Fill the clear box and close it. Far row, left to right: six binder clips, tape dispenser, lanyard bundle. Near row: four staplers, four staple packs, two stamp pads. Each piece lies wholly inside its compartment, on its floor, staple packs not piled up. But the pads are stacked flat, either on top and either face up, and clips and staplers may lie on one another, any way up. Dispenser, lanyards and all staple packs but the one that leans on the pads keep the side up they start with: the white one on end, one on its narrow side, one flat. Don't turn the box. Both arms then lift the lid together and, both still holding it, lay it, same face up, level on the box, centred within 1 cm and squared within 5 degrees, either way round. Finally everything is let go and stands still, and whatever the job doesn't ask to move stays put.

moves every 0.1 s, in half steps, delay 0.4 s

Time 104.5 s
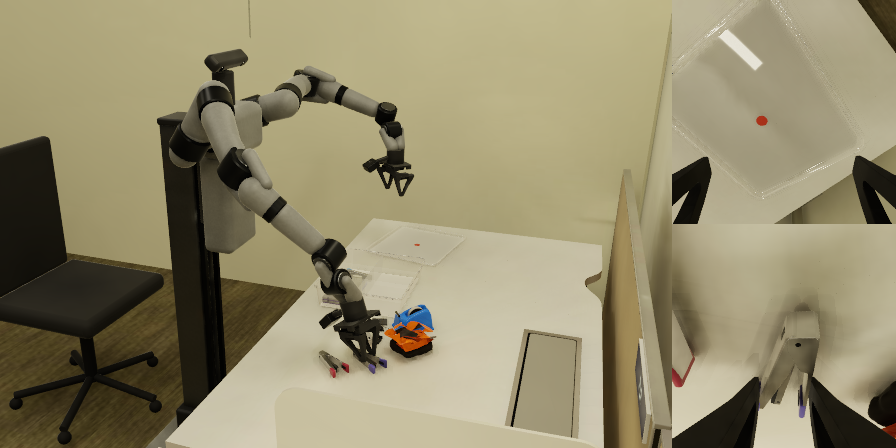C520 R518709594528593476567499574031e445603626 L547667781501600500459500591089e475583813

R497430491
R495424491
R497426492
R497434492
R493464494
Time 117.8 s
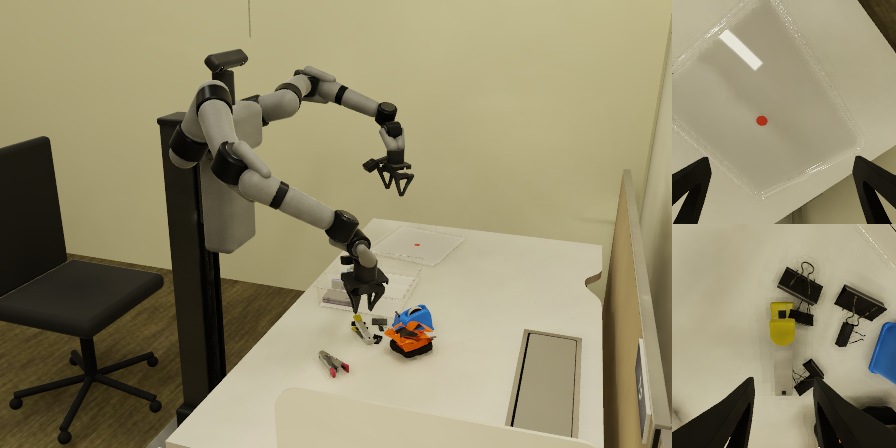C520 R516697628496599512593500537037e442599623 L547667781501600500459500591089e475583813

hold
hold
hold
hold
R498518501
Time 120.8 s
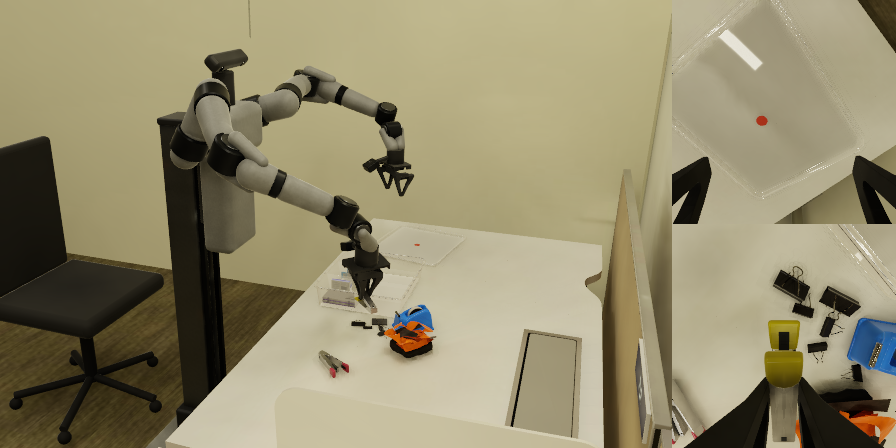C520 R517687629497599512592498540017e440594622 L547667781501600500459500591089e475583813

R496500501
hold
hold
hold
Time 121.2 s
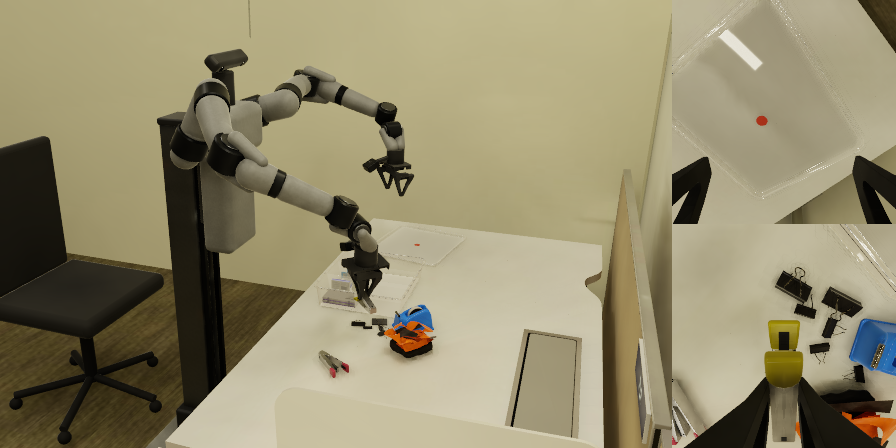C520 R516687629496599512592499540017e440594622 L547667781501600500459500591089e475583813

R499486522502494499490
R501474544502488499490
R506464562503484497490
R510464562502484495490
R505474566502484495490
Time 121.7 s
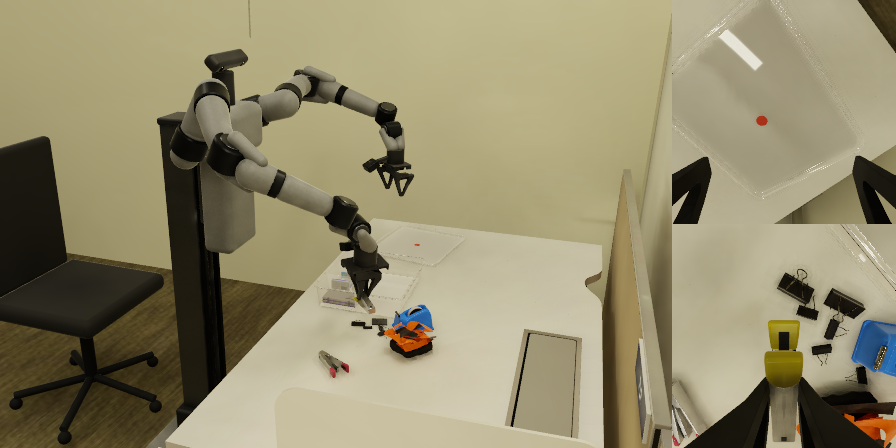C520 R515687630496599512592499540017e440594622 L547667781501600500459500591089e475583813

R503482567502484495490
R505490573502482495490
R509494571502482495490
R511498575502482495490
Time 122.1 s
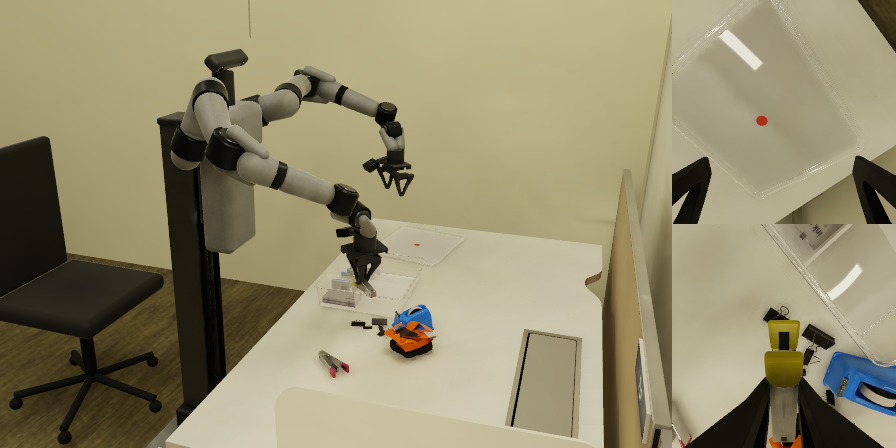C520 R516681642496599514587497549017e439591622 L547667781501600500459500591089e475583813

R509498576502482493490
R509498576504482492490
R511498575504482492490
R511498575502482493490
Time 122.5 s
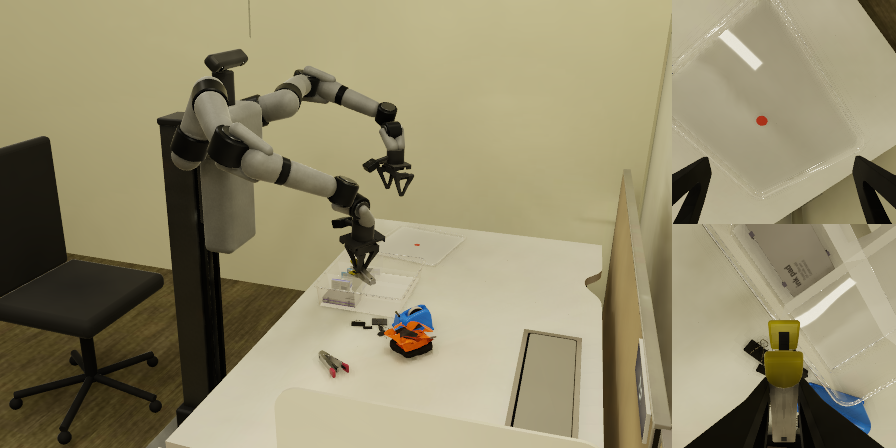C520 R515680655496599515581495558017e441590623 L547667781501600500459500591089e475583813

R509498578502482493490
R510498579502480493490
R509498578504480492490
R507498578504482492490
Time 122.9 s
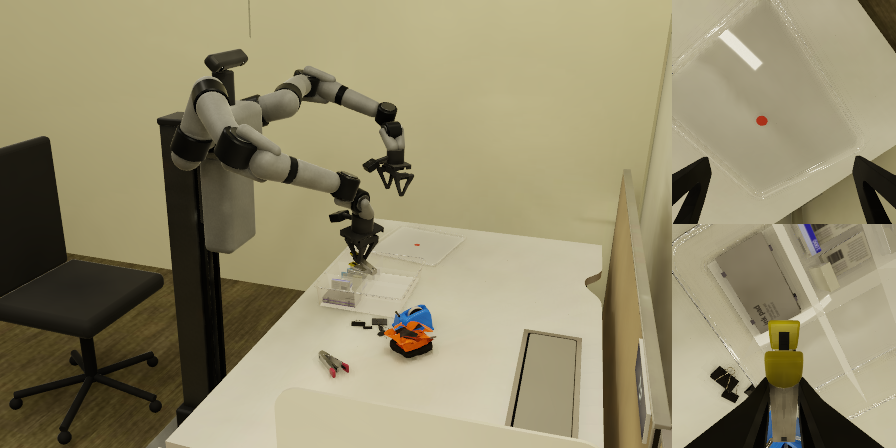C520 R516680669497599516574491567017e444591626 L547667781501600500459500591089e475583813

R507500578504482492490
R506500579502482493490
R504500581502482495490
R504500581504482494490e529526526
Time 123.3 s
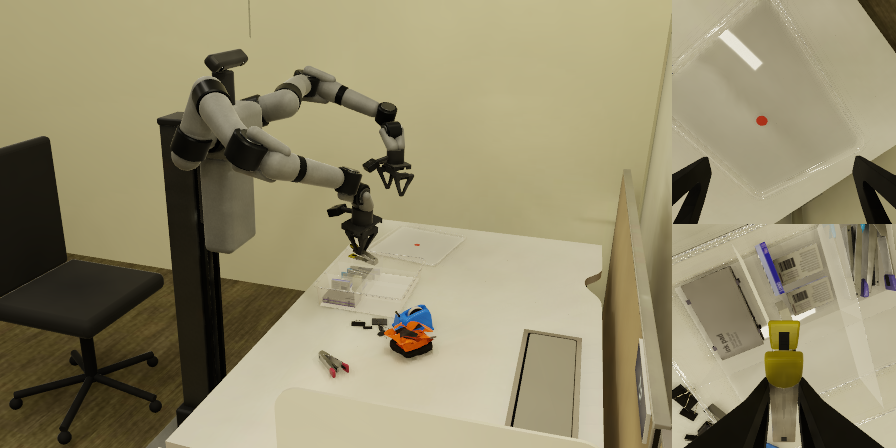C520 R517679684498598517565488575017e449593629 L547667781501600500459500591089e475583813

R506502579502480493490e529528528
R506502574502482493490
R509496578504482492490
R509496576504482492490
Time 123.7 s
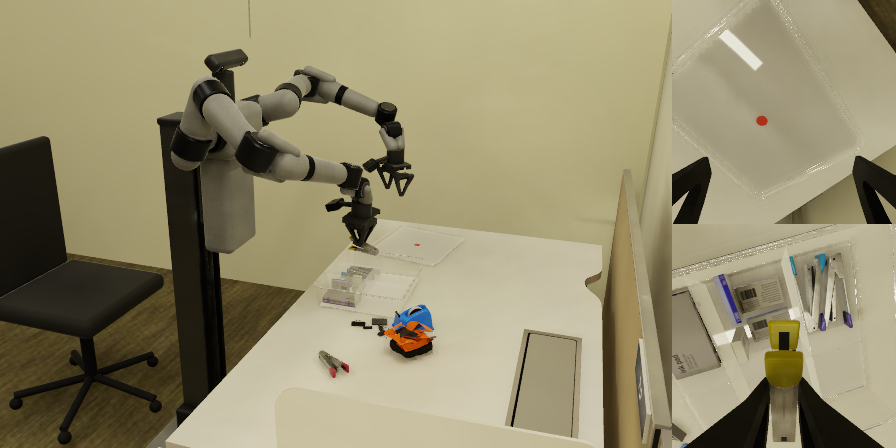C520 R517679699499598519556485582017e455596633 L547667781501600500459500591089e475583813

R508500569502484495490
R508500546500490496490
R505508537500490496490
R505516532500490496490
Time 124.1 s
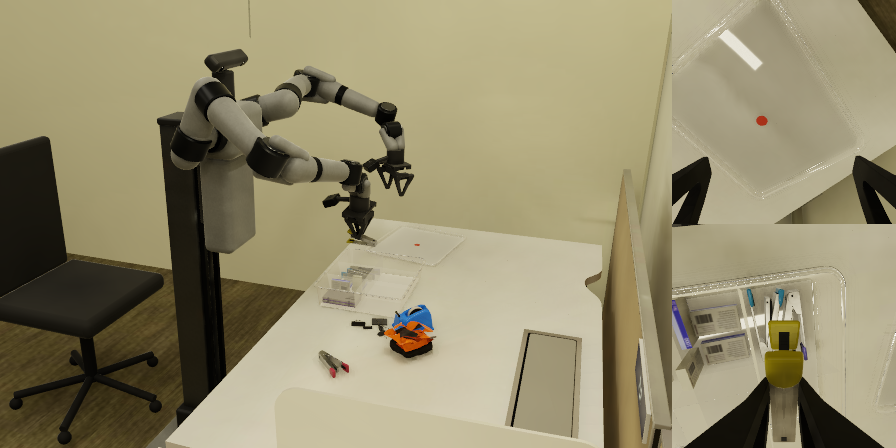C520 R516679714500598521544481588017e460600639 L547667781501600500459500591089e475583813

R506514521501494497490
R503516520501494497490
R503522514501492497490
R502526510501494497490
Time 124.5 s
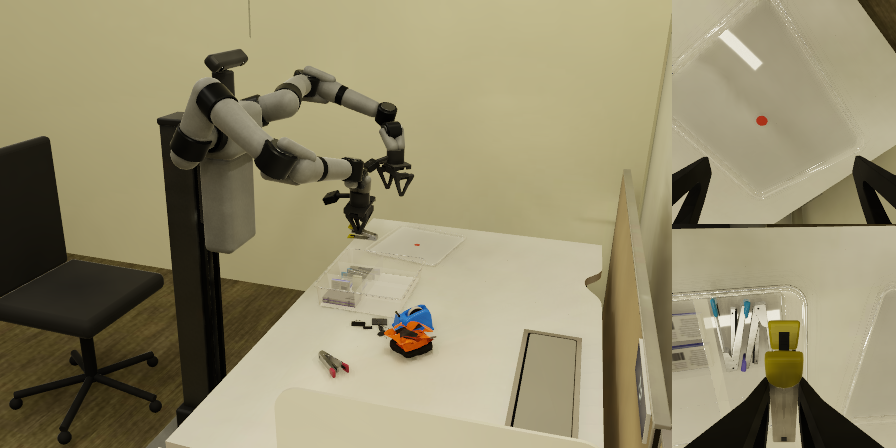C520 R517680723501598521538480590017e464603644 L547667781501600500459500591089e475583813

R501518508503496497490
R505514507
R506514504
R503514503
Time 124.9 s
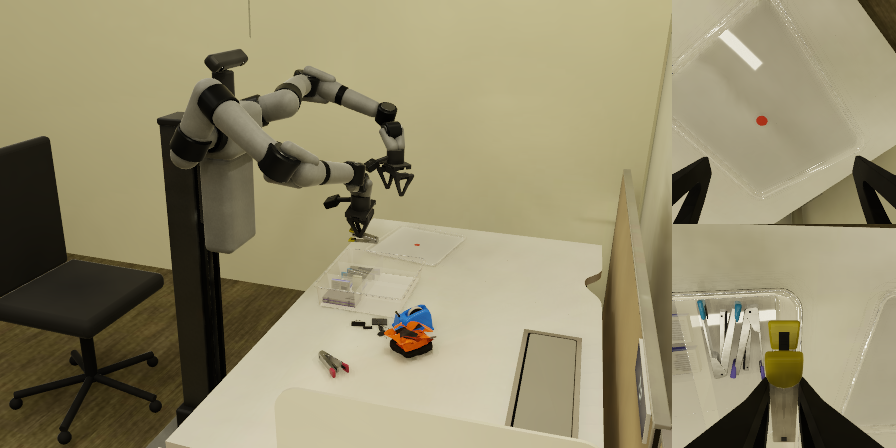C520 R518684725501598521535480592017e466605647 L547667781501600500459500591089e475583813

R501510504
R501510504
R503512503
R501510504
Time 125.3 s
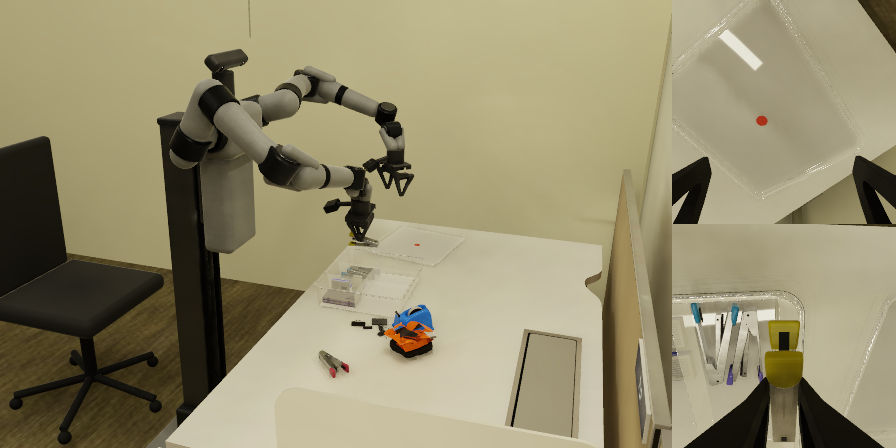C520 R518687726501598522534479592017e466607647 L547667781501600500459500591089e475583813

R502504506
R502502506
R504502505
R503502503
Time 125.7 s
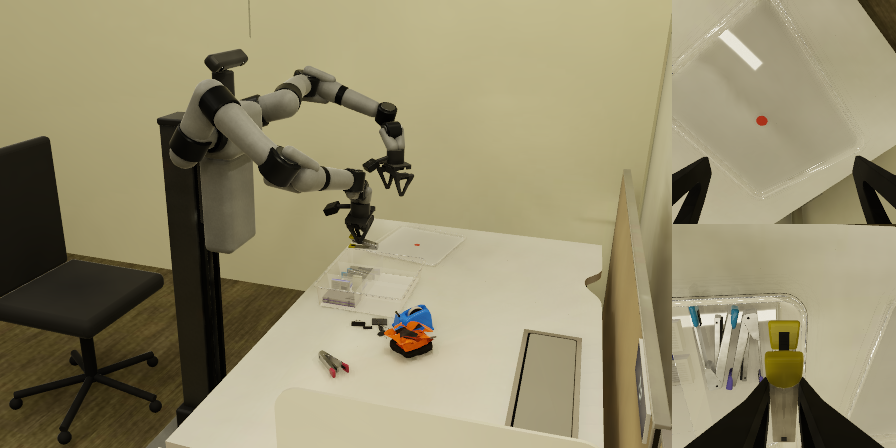C520 R518688726501598522534479592017e466608648 L547667781501600500459500591089e475583813

R503500503
hold
hold
hold
hold
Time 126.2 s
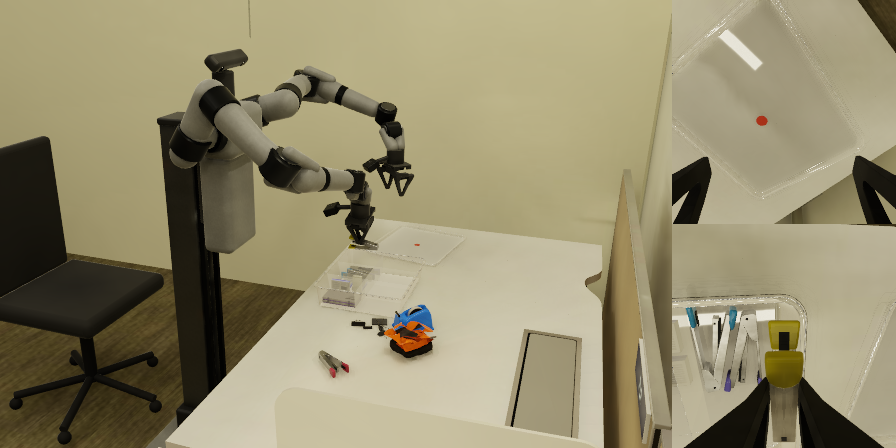C520 R518689726502597522534478592017e466608648 L547667781501600500459500591089e475583813

hold
R502518499
R500534500
R497548499
R494544502
R497536503500498500490
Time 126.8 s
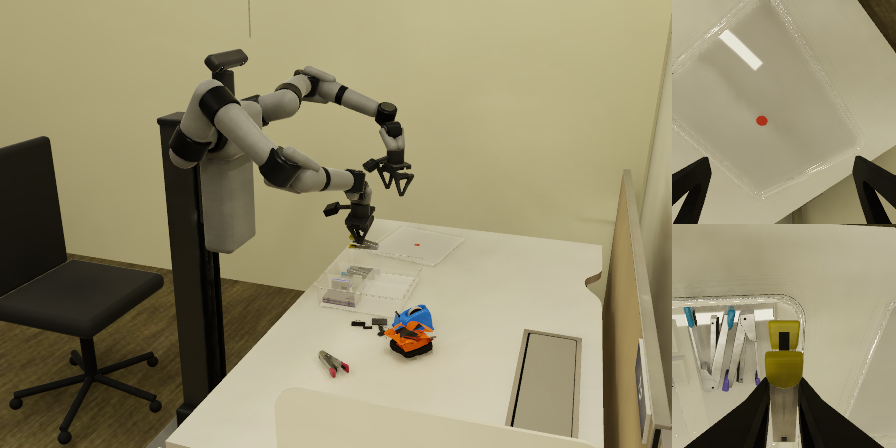C520 R518689726502597523533478592017e466609648 L547667781501600500459500591089e475583813

R497518503
R499514503
R501516502
R500520500
